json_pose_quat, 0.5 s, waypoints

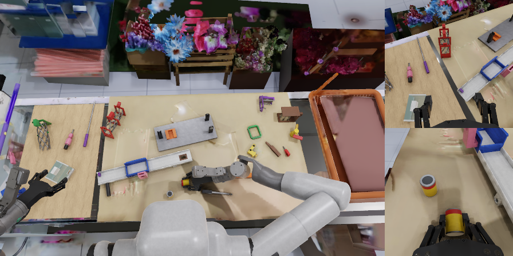R 269 -10 18, -6 86 -50, 100 8 3, 27. L 256 430 257, 75 -31 -59, -37 -93 2, 72. Camera 41 -40 1125, 40 -1 -92, -3 -100 -1
{"right": {"position": [0.269, -0.010, 0.018], "rotation": [0.358, -0.583, -0.642, -0.346], "gripper": 0.027}, "left": {"position": [0.256, 0.430, 0.257], "rotation": [0.093, 0.876, -0.166, 0.444], "gripper": 0.072}}

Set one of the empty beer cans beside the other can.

{"right": {"position": [0.268, -0.011, 0.014], "rotation": [0.359, -0.584, -0.641, -0.345], "gripper": 0.000}}
